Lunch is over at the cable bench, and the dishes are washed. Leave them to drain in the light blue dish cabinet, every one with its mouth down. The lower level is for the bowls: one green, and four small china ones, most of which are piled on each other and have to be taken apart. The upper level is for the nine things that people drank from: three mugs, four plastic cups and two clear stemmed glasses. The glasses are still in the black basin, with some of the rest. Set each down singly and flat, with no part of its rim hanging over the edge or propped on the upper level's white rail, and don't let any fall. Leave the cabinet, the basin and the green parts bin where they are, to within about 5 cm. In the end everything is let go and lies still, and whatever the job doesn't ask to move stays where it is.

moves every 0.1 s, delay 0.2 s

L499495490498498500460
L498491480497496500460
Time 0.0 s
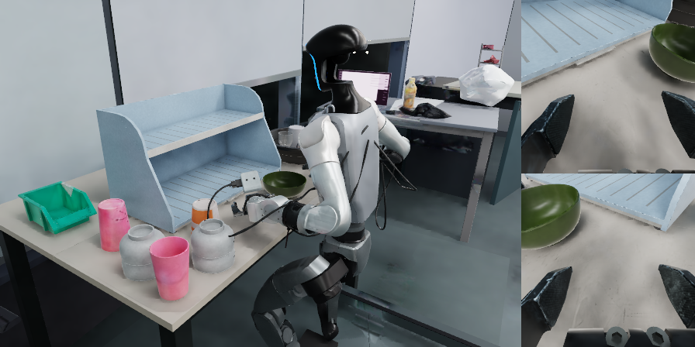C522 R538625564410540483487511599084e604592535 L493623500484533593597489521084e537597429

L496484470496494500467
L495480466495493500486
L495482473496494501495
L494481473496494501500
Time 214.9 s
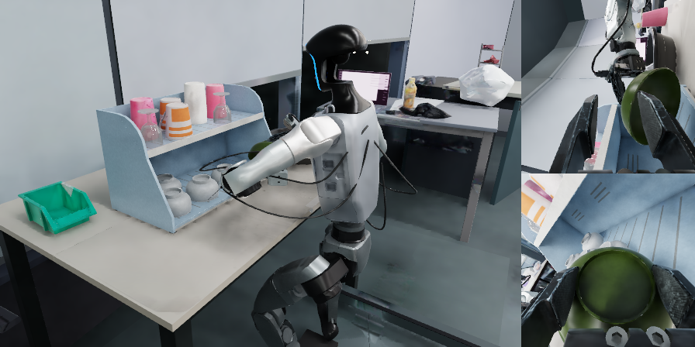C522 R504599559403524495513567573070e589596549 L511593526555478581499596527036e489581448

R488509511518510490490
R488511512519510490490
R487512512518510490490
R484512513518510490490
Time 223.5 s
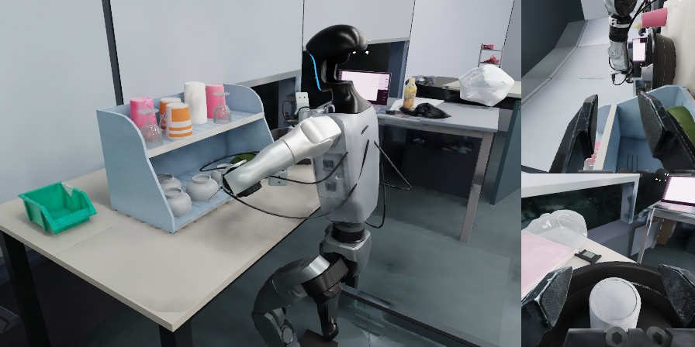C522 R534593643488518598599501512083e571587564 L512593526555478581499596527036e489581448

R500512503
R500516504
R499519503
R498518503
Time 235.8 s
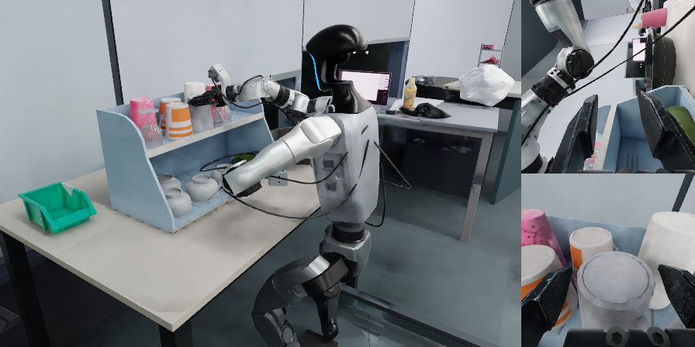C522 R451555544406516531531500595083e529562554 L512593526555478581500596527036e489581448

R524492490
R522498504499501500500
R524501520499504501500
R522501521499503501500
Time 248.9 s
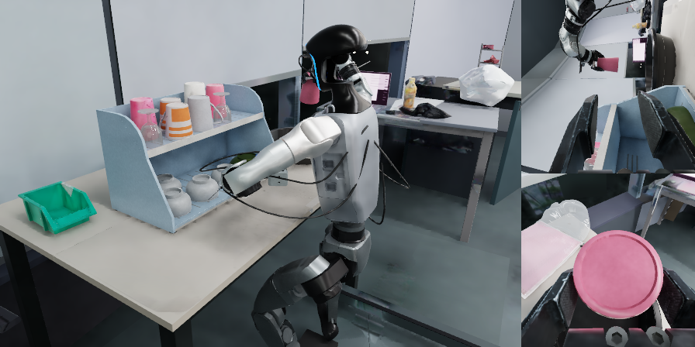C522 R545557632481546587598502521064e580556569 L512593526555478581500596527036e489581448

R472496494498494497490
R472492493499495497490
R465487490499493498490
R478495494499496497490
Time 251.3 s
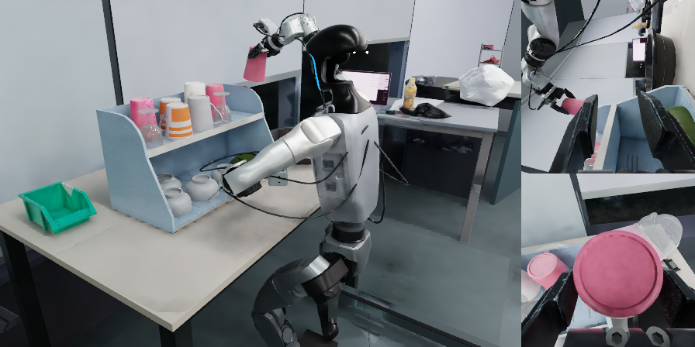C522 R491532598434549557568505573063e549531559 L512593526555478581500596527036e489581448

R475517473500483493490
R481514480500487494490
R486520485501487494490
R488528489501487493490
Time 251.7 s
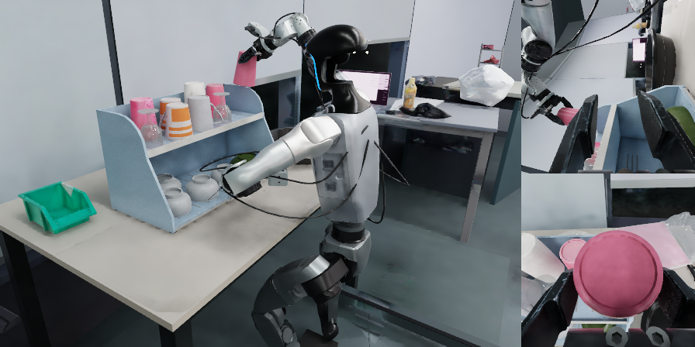C522 R484536590428553544555505584063e546531557 L512593526555478581500596527036e489581448

R489528490501486494490
R488527488501486494490
R490526492501488495490
R491522494502490496490e503505504
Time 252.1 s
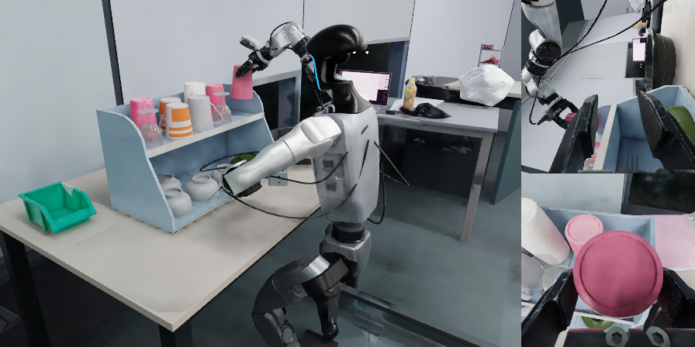C522 R481547587427561532542503591063e545535560 L512593526555478581500596527036e489581448

R492516494502492498490e503502503
R493514493501493498490
R491512490500493499490
R493509493500495499490
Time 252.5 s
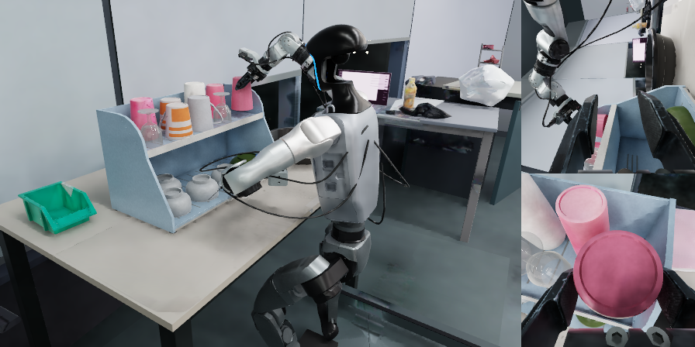C522 R480557587428565525533500594063e547538562 L512593526555478581500596527036e489581448

R494504495500496500490
R495502495501497501490
R496502496
R496502496
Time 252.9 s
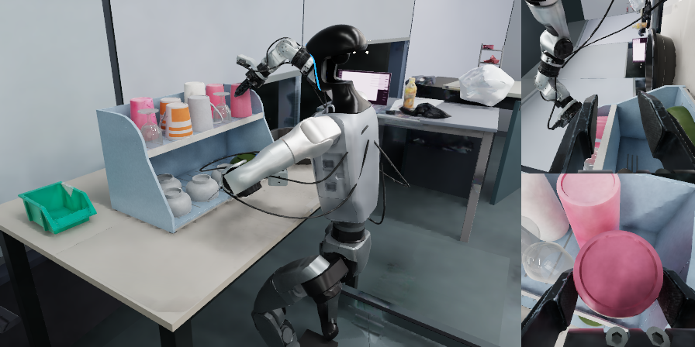C522 R479562586428567521528501596063e547541563 L512593526555478581500596527036e489581448

R496504495
R496505495
R496505494
R497504494
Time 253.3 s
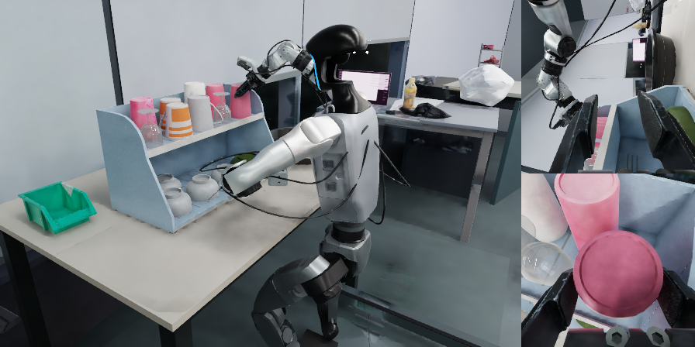C522 R479562586426564521528500596063e548542564 L512593526555478581500596527036e489581448

R497505495
R497505495
R498505495
R498505495
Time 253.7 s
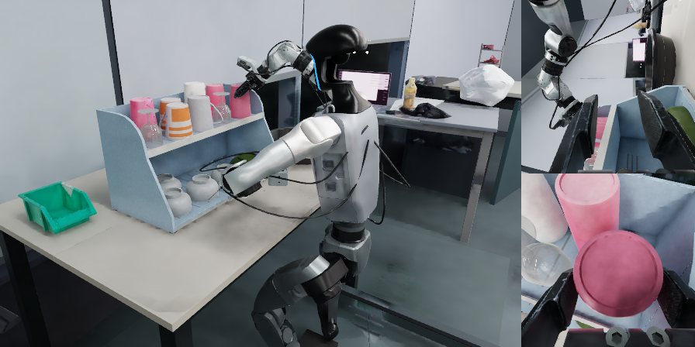C522 R478562586426564522528500596064e548542565 L512593526555478581500596527036e489581448

R499504496
R500504498
R500504498
R500503498
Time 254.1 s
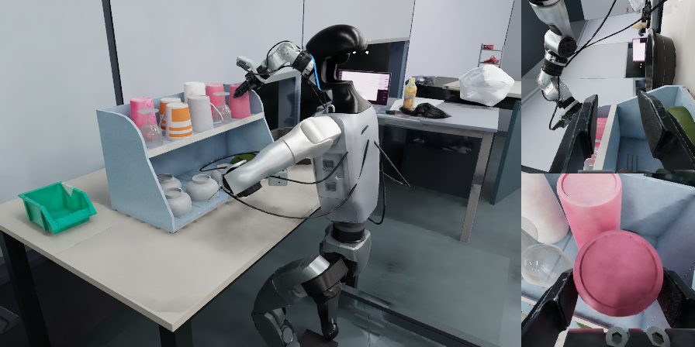C522 R478562586426564522528500596064e548542564 L512593526555478581500596527036e489581448

R500503498
R500503498
R500503498
R500503498
R500503498
R500503498
R500503498
R500502499
R500500500500500499490
R500501499500499499521
R500501498500499500521
R499498499501500501515
R499491504502502503500
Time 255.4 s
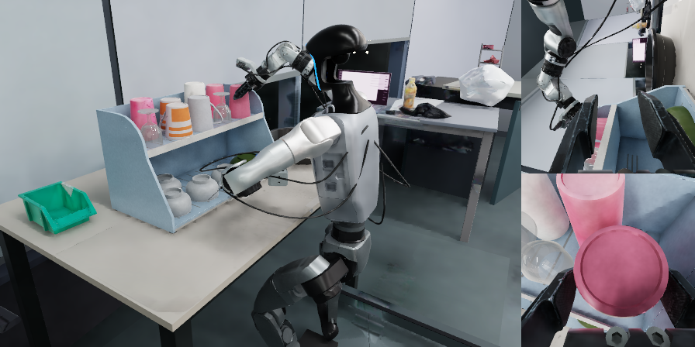C522 R478565584428567518525501597081e548542564 L512593526555478581500596527036e489581448

R500490506501502503500
R500491504501501503500
R500493504
R505490502
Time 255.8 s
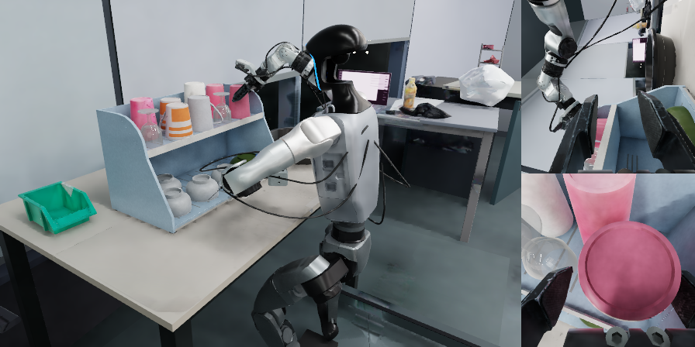C522 R478564584427566519526501597083e548542564 L512593526555478581500596527036e489581448

R510485501
R516480496
R518479491
R519477489
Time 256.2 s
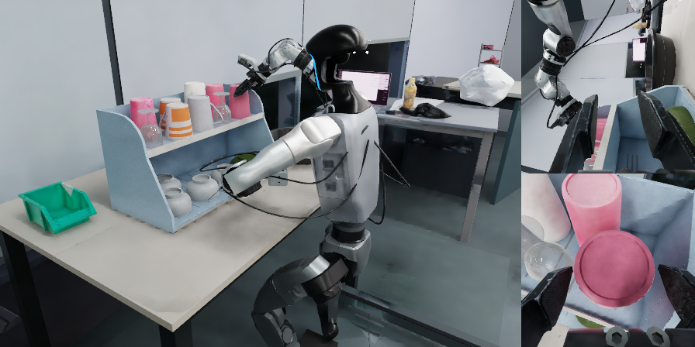C522 R481559586427564523529499596083e550540564 L512593526555478581500596527036e489581448

R517476486498497499500
R515480487498497499500
R514486490498498498500
R511494495498499498500
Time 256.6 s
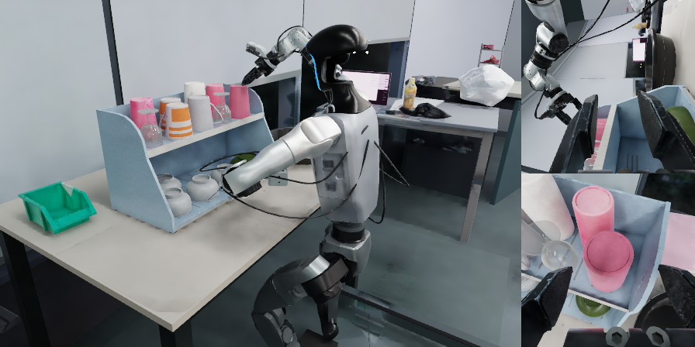C522 R487548583425563522528499596083e553535563 L512593526555478581500596527036e489581448

R507496496e507490495
R503500496e505492496
R499503495498498498500
R497508495498498498500
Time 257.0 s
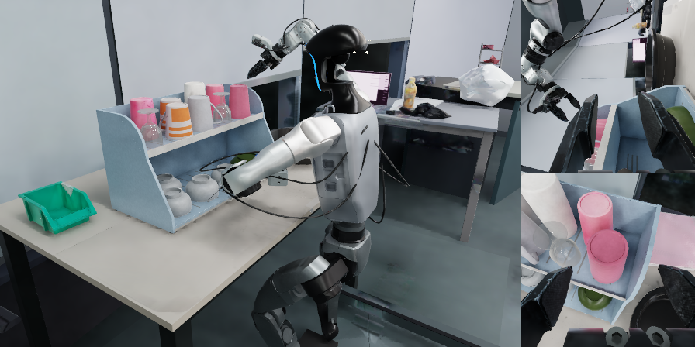C522 R492544583426563524529498596083e555532562 L512593526555478581500596527036e489581448

R497504495
R496503494
R497503494
R498503495
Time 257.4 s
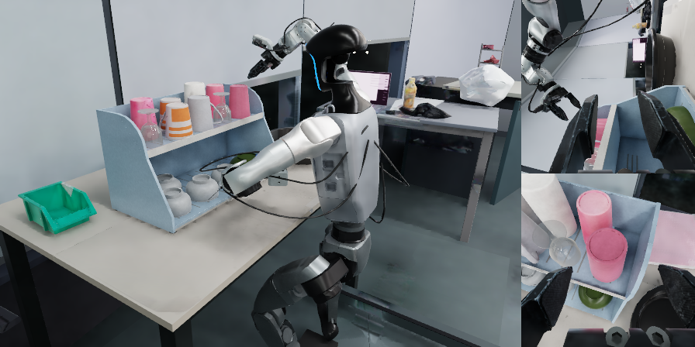C522 R491545583427564523529499596083e556531562 L512593526555478581500596527036e489581448

R498502497
hold
hold
hold
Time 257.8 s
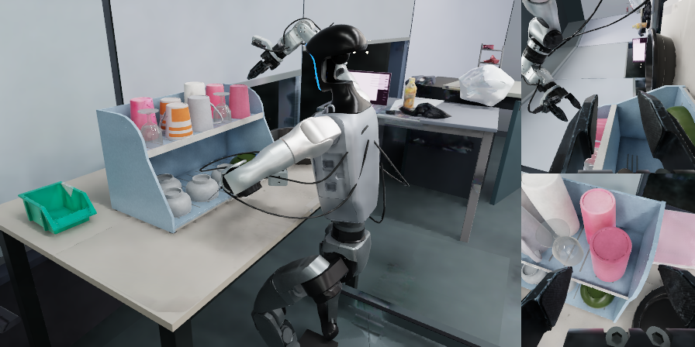C522 R491546582426564521527500596083e556532562 L512593526555478581500596527036e489581448

hold
hold
hold
hold
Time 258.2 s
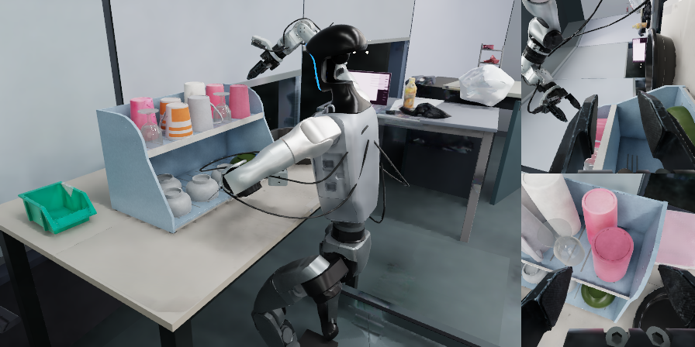C522 R491546582426564521527500596083e556532561 L512593526555478581500596527036e489581448

hold
hold
hold
hold
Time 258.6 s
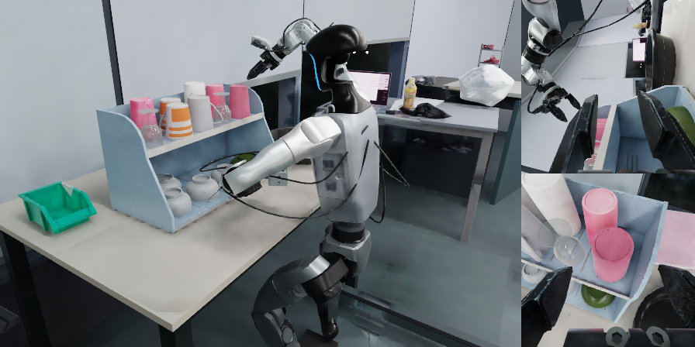C522 R491546582426564521527500596083e556532561 L512593526555478581500596527036e489581448

hold
hold
hold
hold
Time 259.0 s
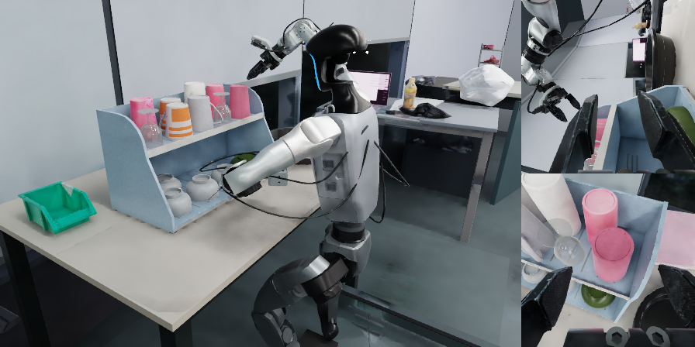C522 R491546582426564521527500596083e556532561 L512593526555478581500596527036e489581448

done
